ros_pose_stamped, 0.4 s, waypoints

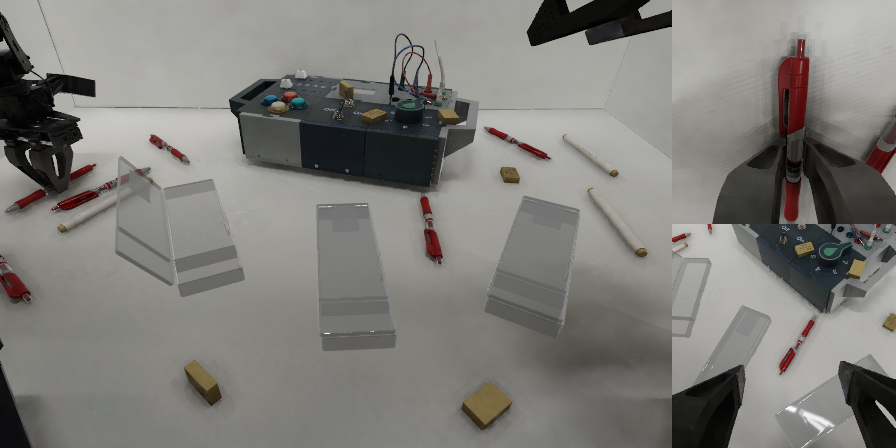R 212 -163 255, 60 41 -69, 49 -87 -9, 68. L 410 425 15, -1 -1 -100, -35 -93 1, 9. Camera -104 13 312, 81 0 -59, -1 -100 0
right_pose: {position: {x: 0.2116, y: -0.1634, z: 0.2549}, orientation: {x: -0.894, y: -0.214, z: -0.367, w: 0.140}}
right_gripper: {position: 0.0684}
left_pose: {position: {x: 0.4103, y: 0.4250, z: 0.0147}, orientation: {x: 0.984, y: -0.180, z: -0.004, w: 0.006}}
left_gripper: {position: 0.0093}

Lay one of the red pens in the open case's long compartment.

right_pose: {position: {x: 0.2117, y: -0.1634, z: 0.2549}, orientation: {x: -0.894, y: -0.214, z: -0.367, w: 0.140}}
left_pose: {position: {x: 0.3920, y: 0.3827, z: 0.0915}, orientation: {x: 0.995, y: -0.095, z: 0.001, w: 0.002}}
left_gripper: {position: 0.0000}
